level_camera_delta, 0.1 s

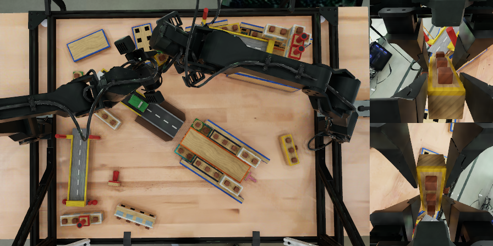R -37 704 213, -37 87 33, -41 -47 78, 32. L -67 683 185, 64 46 61, 42 46 -78, 31. Camera 851, 0 100 2, 100 0 0

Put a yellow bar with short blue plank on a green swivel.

R499500500501500500516 L500500500500500500469
